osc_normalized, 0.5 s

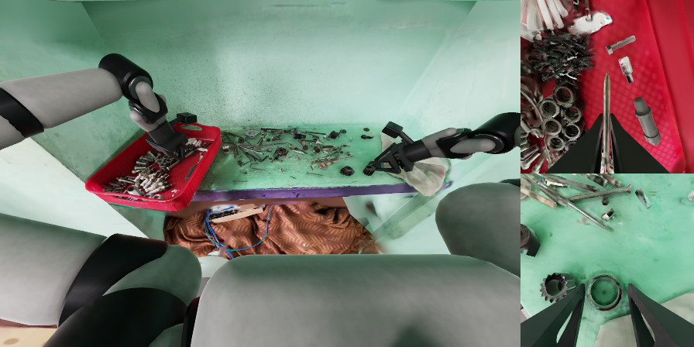R 474 -339 15, 39 44 -81, 75 -66 0, 48. L 467 314 46, 16 -9 -98, -51 -86 0, 8. Base. Camera 66 64 391, 69 -1 -72, 0 -100 1

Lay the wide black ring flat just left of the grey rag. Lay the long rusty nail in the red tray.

[0.000, 0.000, 0.000, 0.000, 0.000, 0.000, -0.09, 0.006, 0.018, -0.088, -0.003, -0.005, 0.018, 0.96, 0.000, 0.000, 0.000]
